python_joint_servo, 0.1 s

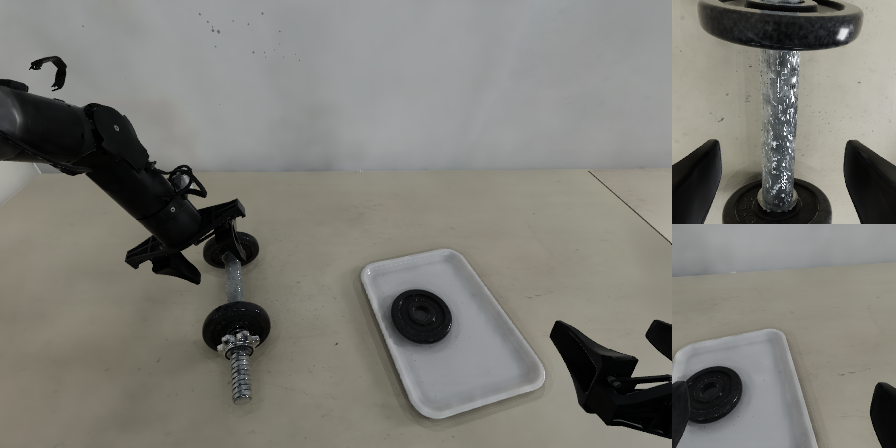R joints 0 1 1 21 23 -14, 176 -278 178, 93 10 -36, 6 -99 -12, 100. L joints -11 105 -65 -25 49 -12, 344 166 99, 7 -32 -94, 27 -91 33, 69. Camera 16 -12 471, 74 0 -67, -1 -100 -1
right.servo_j([-0.001, 0.021, 0.020, 0.374, 0.393, -0.237])
right.gripper.move(0.100)
left.servo_j([-0.193, 1.830, -1.142, -0.434, 0.859, -0.211])
left.gripper.move(0.069)

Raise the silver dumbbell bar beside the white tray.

left.servo_j([-0.238, 1.902, -1.075, -0.482, 0.710, -0.165])
left.gripper.move(0.054)
